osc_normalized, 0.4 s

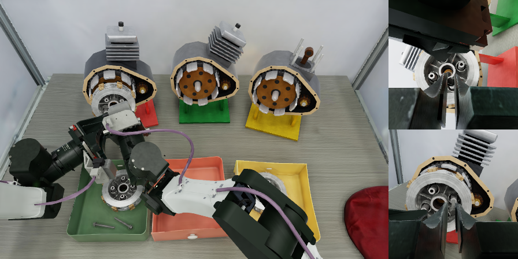R 448 180 202, 88 38 29, 35 -93 15, 8. L 426 219 178, 66 -75 5, -12 -18 -98, 9. Camera 4 0 709, 60 1 -80, 2 -100 0

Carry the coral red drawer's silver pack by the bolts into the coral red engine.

[0.021, 0.008, -0.003, 0.027, -0.015, -0.014, 1.00, 0.020, 0.013, -0.007, 0.012, -0.020, -0.001, 1.00]
